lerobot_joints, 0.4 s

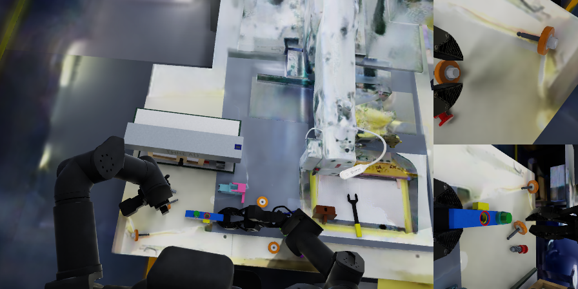R joints -26 -40 72 -66 -25 -26 39, 318 -50 26, 3 88 -46, 100 -3 0, 26. L joints -104 16 -154 -99 -64 -28 -12, 340 180 54, -2 3 -100, 82 57 0, 32. Camera 62 -41 1441, 37 2 -93, 9 -100 1
{"right_j1.pos": -26.1, "right_j2.pos": -40.1, "right_j3.pos": 71.6, "right_j4.pos": -66.3, "right_j5.pos": -25.0, "right_j6.pos": -25.7, "right_j7.pos": 39.4, "right_grip.pos": 25, "left_j1.pos": -104.0, "left_j2.pos": 15.6, "left_j3.pos": -154.1, "left_j4.pos": -99.0, "left_j5.pos": -63.8, "left_j6.pos": -27.9, "left_j7.pos": -11.6, "left_grip.pos": 30}

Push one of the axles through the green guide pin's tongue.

{"right_j1.pos": -26.1, "right_j2.pos": -40.1, "right_j3.pos": 71.6, "right_j4.pos": -66.3, "right_j5.pos": -25.0, "right_j6.pos": -25.7, "right_j7.pos": 39.4, "right_grip.pos": 18, "left_j1.pos": -100.7, "left_j2.pos": 16.9, "left_j3.pos": -152.0, "left_j4.pos": -96.6, "left_j5.pos": -65.4, "left_j6.pos": -29.2, "left_j7.pos": -12.2, "left_grip.pos": 31}
